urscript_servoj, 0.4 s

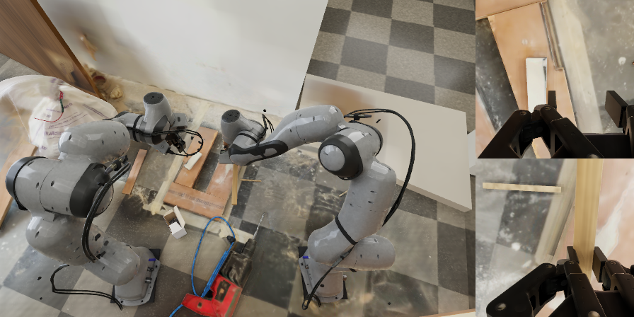R joints -7 35 47 -117 -35 133 62, 451 -32 62, -5 -4 -100, 4 100 -4, 23. L joints -29 5 13 -135 -2 139 19, 487 243 146, 0 -1 -100, 57 82 -1, 59. Camera -118 -38 1192, 46 0 -89, -2 -100 0
servoj([-0.1215, 0.6073, 0.8120, -2.0410, -0.6046, 2.3224, 1.0801]) # right
rq_move(190) # right
servoj([-0.5030, 0.0789, 0.2233, -2.3506, -0.0381, 2.4235, 0.3285]) # left
rq_move(85) # left

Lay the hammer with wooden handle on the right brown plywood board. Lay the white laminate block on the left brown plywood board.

servoj([-0.0721, 0.6496, 0.7626, -2.0204, -0.6564, 2.3500, 1.1345]) # right
rq_move(255) # right
rq_move(86) # left
